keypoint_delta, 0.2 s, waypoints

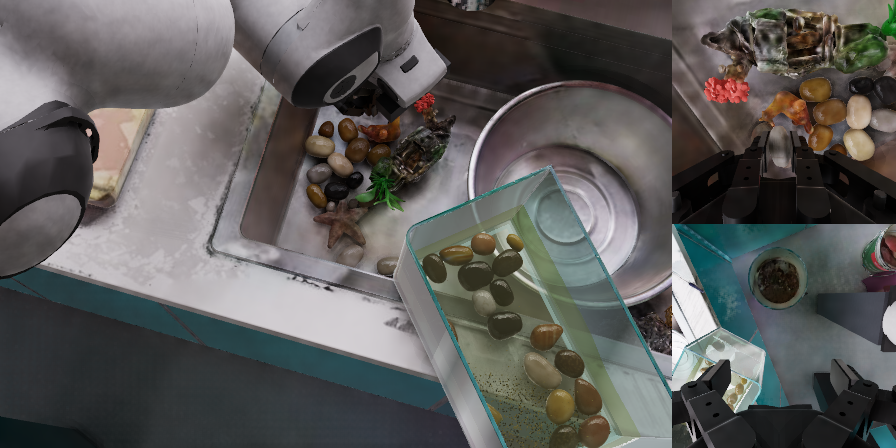R 206 531 -105, 1 100 -1, -59 -1 -81, 85. L 54 970 468, 7 100 3, -75 8 -66, 18. Camera 1031, 0 96 29, 100 0 0

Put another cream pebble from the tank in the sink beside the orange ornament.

L502516502514498513486501489
